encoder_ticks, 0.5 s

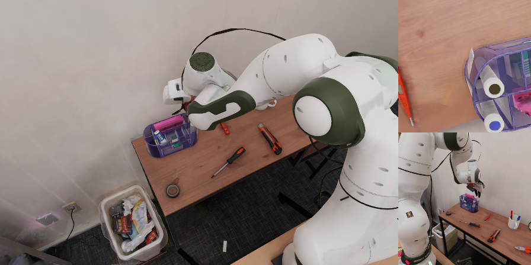R joints -15 20 21 -123 -24 157 -91, 631 78 163, 23 -2 -97, 33 94 6, 29. Camera 41 357 1031, 47 -25 -85, -47 -88 0
1883,2278,2288,652,1772,3836,1016,29

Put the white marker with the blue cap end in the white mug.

1905,2313,2260,658,1736,3864,1047,30
